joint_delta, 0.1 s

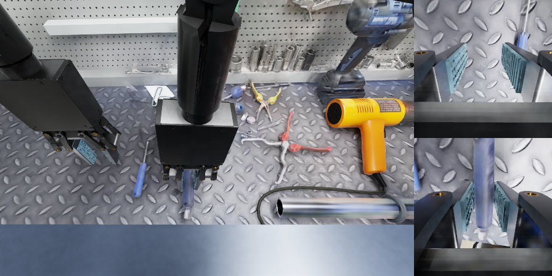R joints 35 93 -76 126 89 78, 266 40 50, 0 13 -99, 6 -99 -13, 22. L joints -38 48 -103 56 -108 113, 310 215 76, 0 0 -100, 2 -100 0, 38. Torso joints 108. Base. Head 0 55. Camera 112 0 422, 57 1 -82, 0 -100 -1

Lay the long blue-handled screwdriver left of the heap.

R503498484505493535478 L500500500500500500502 B500500500 E500500
